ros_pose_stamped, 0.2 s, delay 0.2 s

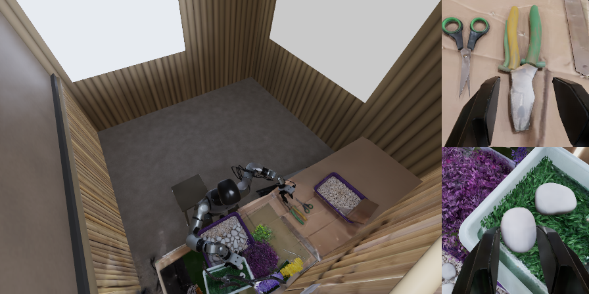R 355 -54 137, 57 44 -69, 61 -79 0, 28. L 121 447 73, 78 20 -59, 26 -97 2, 46. Camera 456 -201 1433, -55 22 -80, 38 93 0
right_pose: {position: {x: 0.3547, y: -0.0543, z: 0.1368}, orientation: {x: -0.871, y: -0.295, z: -0.371, w: 0.127}}
right_gripper: {position: 0.0284}
left_pose: {position: {x: 0.1212, y: 0.4465, z: 0.0728}, orientation: {x: -0.885, y: -0.120, z: -0.447, w: 0.051}}
left_gripper: {position: 0.0458}

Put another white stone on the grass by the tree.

right_pose: {position: {x: 0.3577, y: -0.0511, z: 0.1296}, orientation: {x: -0.877, y: -0.292, z: -0.362, w: 0.124}}
right_gripper: {position: 0.0173}
left_pose: {position: {x: 0.1214, y: 0.4465, z: 0.0731}, orientation: {x: -0.885, y: -0.119, z: -0.448, w: 0.051}}
left_gripper: {position: 0.0457}
